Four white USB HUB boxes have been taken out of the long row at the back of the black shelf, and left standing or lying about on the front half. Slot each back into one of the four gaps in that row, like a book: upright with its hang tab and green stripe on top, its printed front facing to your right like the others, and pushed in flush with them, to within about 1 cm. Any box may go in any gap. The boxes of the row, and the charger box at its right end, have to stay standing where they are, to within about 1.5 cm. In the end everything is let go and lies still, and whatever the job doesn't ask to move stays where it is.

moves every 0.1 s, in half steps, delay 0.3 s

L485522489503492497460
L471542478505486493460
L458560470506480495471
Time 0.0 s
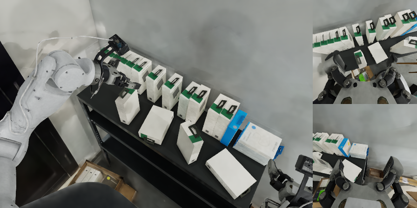C551 R596641308540532586590503456121e553689213 L482639391563557553564501423120e386646323

L457564468508478494490
L467554470506482495500
L468556472505482496500e450496453
L468550475506482495500e460506456
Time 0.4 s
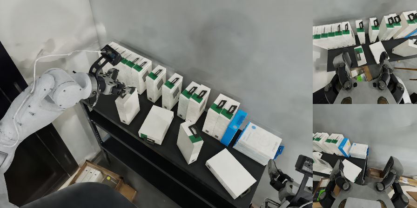C551 R596641308540532586590503456121e553689213 L477646387559551562572500431082e376647316

L470550473505484496500
L480534480503490497500
L486528483503492497500
L485522489502492496500
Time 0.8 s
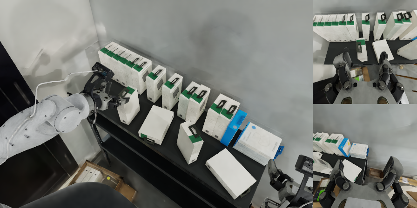C551 R596641308540532586590503456121e553689213 L470655383552545572581500441081e367648307

L488522489500494497500
L491514492502496499500
L492512491502496499500
L491512492503496497500
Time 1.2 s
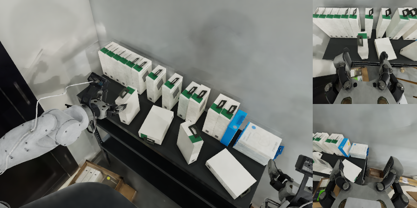C551 R596641308540532586590503456121e553689213 L467660381549543576584499446081e364652302

L492512494502496496500
L492512494
L493508495500496500500
L496502498
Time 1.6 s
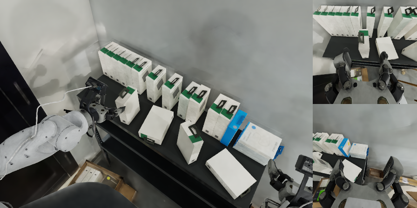C551 R596641308540532586590503456121e553689213 L466663379547541578586499449081e363654299

hold
hold
hold
L513520515
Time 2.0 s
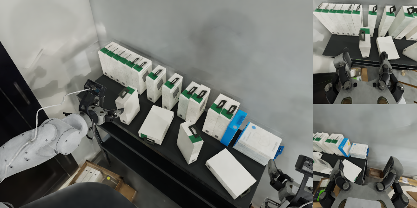C551 R596641308540532586590503456121e553689213 L464664379546541579587498451081e363655298

L523536527
L518534524500498500500
L514524522
L514520522
L513520521
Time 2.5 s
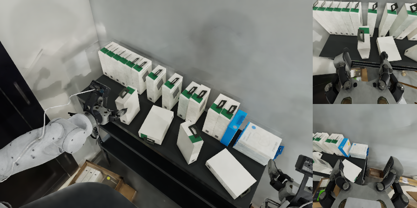C551 R596641308540532586590503456121e553689213 L467668382546541579587498451081e365656300

L511516517
L506510510e513518502
L505506509e511518501
L506508510
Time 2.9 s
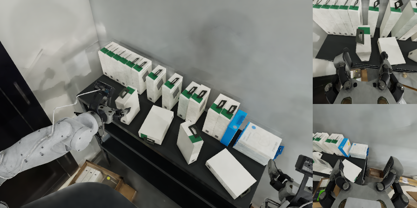C551 R596641308540532586590503456121e553689213 L469672385545541579587498451081e368657302

L506510510
L506510510
L506510510
L505506509
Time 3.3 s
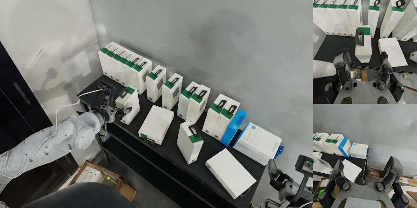C551 R596641308540532586590503456121e553689213 L471674388545541579587498451081e370660302

L504504505
hold
hold
hold
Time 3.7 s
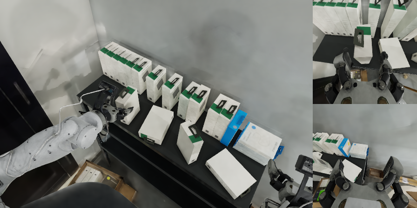C551 R596641308540532586590503456121e553689213 L471676389545541579587498451081e371661303

L500500500500500500460
L500500500500498500460
L500500500500500500460
L500500500500500500474
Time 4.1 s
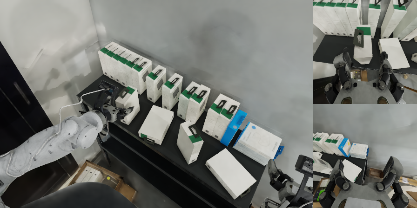C551 R596641308540532586590503456121e553689213 L472676389545541579587498451076e371661303

L500500500500500500484
L498500501500500500487
L500500500500500500487
L500500500500500500487
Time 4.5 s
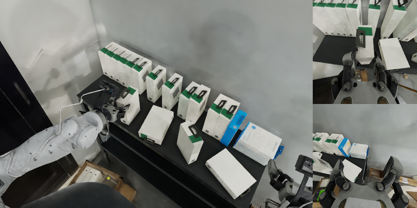C551 R596641308540532586590503456121e553689213 L472676389545541579587498451039e371662303

L498472501500508500490
L497444503500518500490
L494428508503528500490
L493430511504534499490
L489440512502536499490
L488442513502536499490
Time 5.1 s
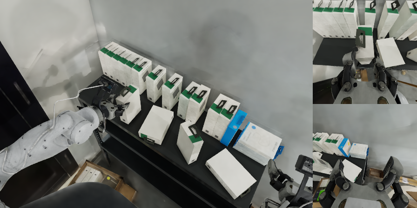C551 R596641308540532586590503456121e553689213 L472670388553542574582498443038e369658304

L484446519503534500490
L483450523503534500490
L483482523502536499490
L483518523502536499490
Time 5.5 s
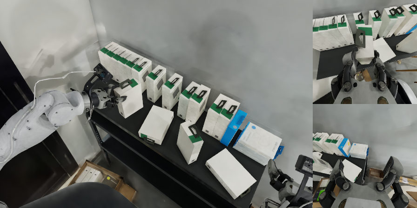C551 R596641308540532586590503456121e553689213 L472660388571542556563497422038e367653304

L486544517500536500490
L490544513500536497490
L495542512500534497490
L496538511499528498490
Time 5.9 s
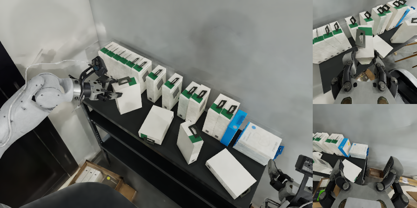C551 R596641308540532586590503456121e553689213 L469659390584542535539498408038e368649308

L499524508499520498490
L501518507502514499490
L501516504502512499490
L500518503500510500490
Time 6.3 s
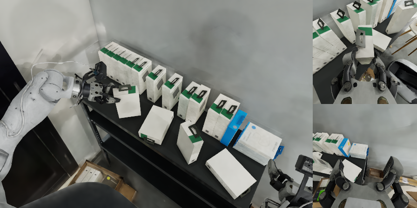C551 R596641308540532586590503456121e553689213 L467669391590542514517498401038e375651313

L490520503500508503490e486394520
L490514503500506503490e497418515
L491508505e502442512
L488510508
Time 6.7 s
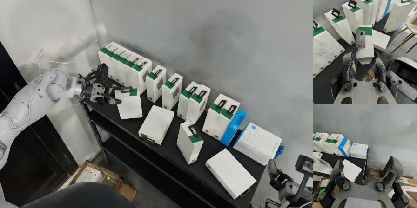C551 R596641308540532586590503456121e553689213 L468671391591540508510498401038e375643317

L493512504
L500508500
hold
hold
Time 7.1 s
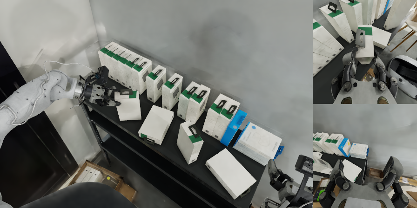C551 R596641308540532586590503456121e553689213 L467675391591541506508498400038e375632319

hold
hold
L500500500500502500540
L499500498500502500540
L472486498500500500540
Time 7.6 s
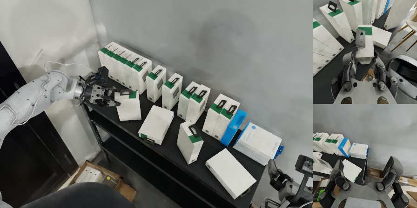C551 R596641308540532586590503456121e553689213 L466676391591541506508498400038e375632319

L445472497503496500540
L454478502500500500540
L480488501497504500529e507442505
L495484494492494506513e499450496
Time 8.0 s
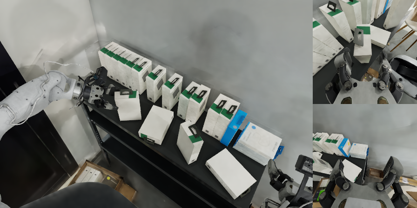C551 R596641308540532586590503456121e553689213 L463674391591541507508498400084e374629319

L492472491490482513500e474464475
L499468490489470515500
L511474485488470513500
L517484486488470513500
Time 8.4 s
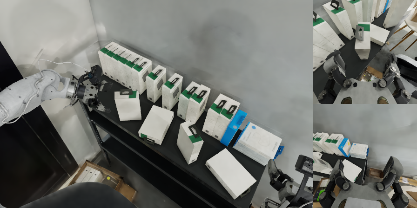C551 R596641308540532586590503456121e553689213 L460673390590542507510496401119e373623317

L517484489489468512500
L518484487491468511500
L518484487491468511500
L517486489492466509500
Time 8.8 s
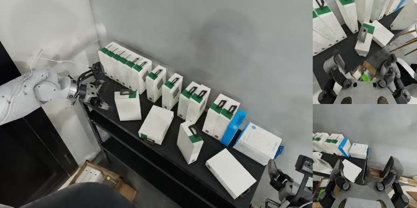C551 R596641308540532586590503456121e553689213 L461669389579556525536490407119e366621311

L515488490494466508500
L517490489494466508500
L518490490495466510500
L518490490496466508500
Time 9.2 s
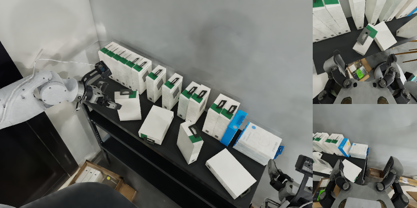C551 R596641308540532586590503456121e553689213 L464668388566565539559488420119e365621310

L516490491496466508500
L516490491498464507500
L518490493500464506500
L518492493501464504500
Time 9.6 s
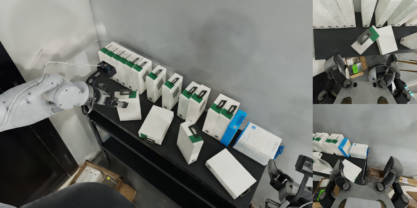C551 R596641308540532586590503456121e553689213 L466666387551570550577489437119e367619312

L516490494502464506500
L515492493504464507500
L515492493505464506500
L504486502508464509500
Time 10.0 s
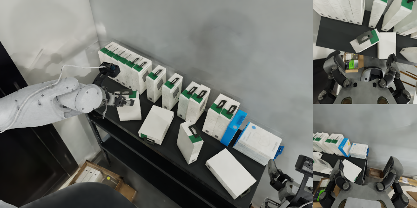C551 R596641308540532586590503456121e553689213 L469665386530573561593492463119e375612318

L489480512511460509500e612342465
L480476517513462510500e599378465
L480474517515464508500e592410469
L489476515515470508500
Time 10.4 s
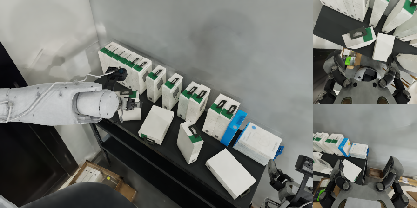C551 R596641308540532586590503456121e553689213 L476666382518575564598493481119e389595320

L496482511511474507500
L495490507507482505500e555468482
L492488509505492503500e530476483
L483488514505496503500
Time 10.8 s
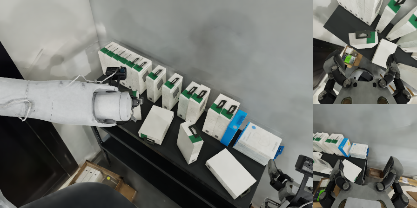C551 R596641308540532586590503456121e553689213 L475663384502572570600497501119e405580316

L486490514506496500500
L486492512
L485492510
L490494506
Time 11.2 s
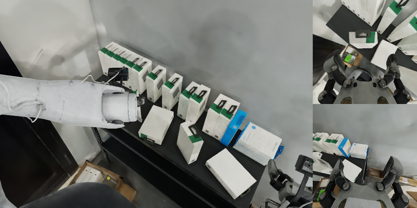C551 R596641308540532586590503456121e553689213 L476663383496571571600498507119e412576314

L494496505
L495498504
hold
hold
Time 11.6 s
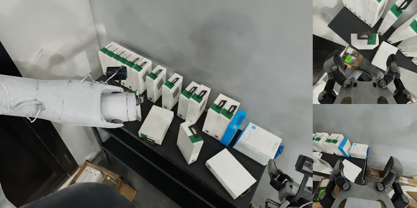C551 R596641308540532586590503456121e553689213 L475662384495570572600498508119e412576313

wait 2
L502522514
L502544527500504500500
L499558533
L496556529e545504506
